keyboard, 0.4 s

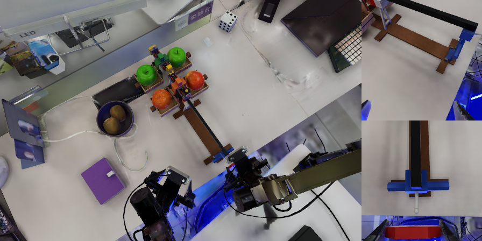R 195 922 58, -31 83 46, 84 1 54, 46. L -2 878 24, 36 65 67, 88 -1 -47, 83. Camera 1062, 1 97 23, 100 -1 0

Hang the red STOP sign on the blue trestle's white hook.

R> a5 f3 w8 x46
